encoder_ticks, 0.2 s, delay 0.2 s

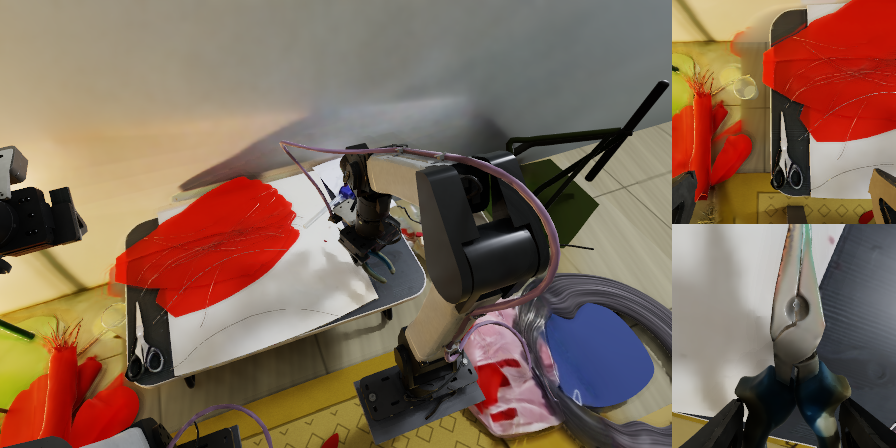R joints -1 89 54 -55 0 -22, 250 -211 62, -1 0 -100, 38 -93 -1, 49. L joints 14 74 90 -79 7 11, 275 258 301, 48 -1 -88, 2 -100 2, 90. Camera -110 -15 693, 57 -20 -80, -33 -94 1
2042,3066,2660,1426,2048,1793,49,2202,2893,3077,1154,2125,2169,90

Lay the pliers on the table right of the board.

1914,3037,2600,1457,2047,1895,6,2202,2893,3077,1154,2125,2169,90
